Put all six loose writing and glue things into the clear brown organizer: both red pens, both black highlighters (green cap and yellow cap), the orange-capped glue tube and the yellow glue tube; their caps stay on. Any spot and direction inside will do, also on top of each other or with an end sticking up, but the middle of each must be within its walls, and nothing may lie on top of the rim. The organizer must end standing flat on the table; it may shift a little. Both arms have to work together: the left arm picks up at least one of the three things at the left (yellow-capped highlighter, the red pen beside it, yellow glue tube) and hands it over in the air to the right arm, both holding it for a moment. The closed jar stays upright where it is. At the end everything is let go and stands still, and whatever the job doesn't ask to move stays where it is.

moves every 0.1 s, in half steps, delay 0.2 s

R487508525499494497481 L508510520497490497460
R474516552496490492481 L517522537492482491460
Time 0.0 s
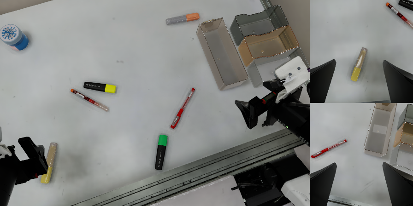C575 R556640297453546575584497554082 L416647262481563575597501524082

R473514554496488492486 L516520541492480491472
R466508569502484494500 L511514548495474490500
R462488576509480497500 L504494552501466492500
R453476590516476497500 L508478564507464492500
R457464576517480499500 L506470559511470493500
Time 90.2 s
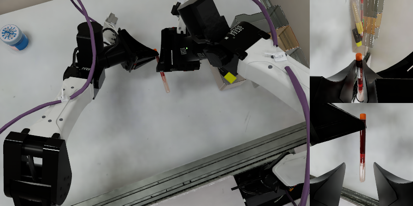C575 R503653316449581529586546524049 L498660333580535549533407514010

R476560521
R485538518
R493524515
R499520510501504496460
R501522509499504496460
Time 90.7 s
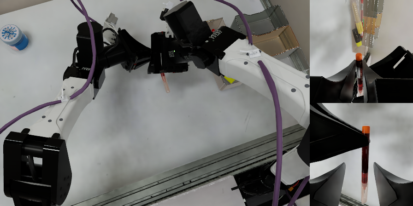C575 R498661318448581528585547524049 L498660333580535549533407514010

R502522507499504496462
R493514502497500501488 L506500500
R493514502497498501490 L506500500
R493514502497498501490 L506500500
R493514502497500501490 L506500500
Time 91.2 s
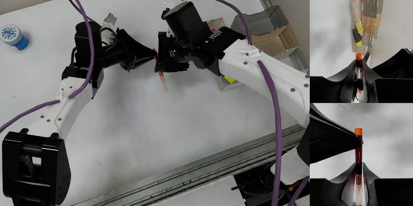C575 R499662319451581530587544522011 L497660333580535549532406514010

R493514502 L506500500
R493514502 L506500500
R493514502 L506500500
R493514502 L506500500
R493514502 L504500499501500503518
R494512500 L504498499502500501518
R494510500 L507496498502502501516
R501506496 L497496501
R505502497 L487494506
R507504498 L485494506
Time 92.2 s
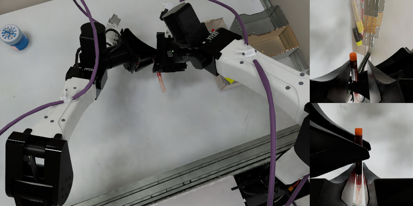C575 R497664320449581530586546522011 L500661332580536549533407514027

R509504499 L485494506
R535498510500500487490 L461484491
R562494523503500480490 L436476476
R562494523503500480490 L436474476
R580488533505500472490 L422444474509500499500
R599480552511502466490 L405426476513498498500
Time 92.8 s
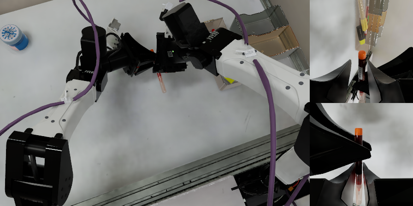C575 R498664319449582528586546523011 L499664329580538547534408518027

R612476561515502461490 L394426464511500497500
R593484544511502466490 L417434470511502497500
R594490534508500463490 L425434466513506498500
R599492531507498460490 L426438463511508497500
R609486539510498457490 L417440453509508499500
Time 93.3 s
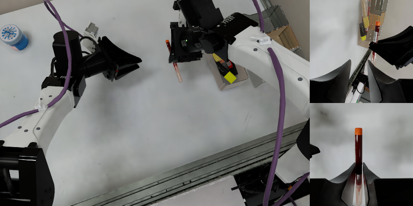C575 R511662327460586533591534523011 L484660326577538551533408519028

R594488534508500463490 L431442462509508497500
R600488534508500463490 L433442467511506497500
R602488534507498460490 L446446467511508497500
R613486540508498456490 L447450463509508497500
R597484532506500462490 L458452467509508497500
